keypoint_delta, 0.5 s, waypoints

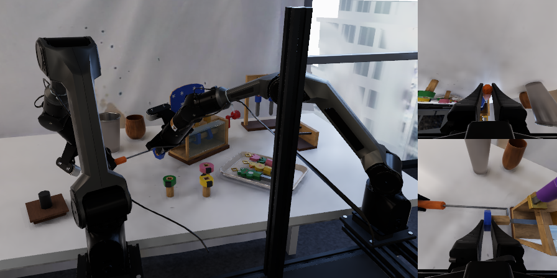R -143 456 980, -46 76 47, 69 -3 73, 14. L -285 468 899, 39 82 43, -71 -3 70, 17. Camera 528, 0 40 92, 100 0 0

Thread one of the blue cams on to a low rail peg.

R487498486508499510489500490 L500500500513501488488500512
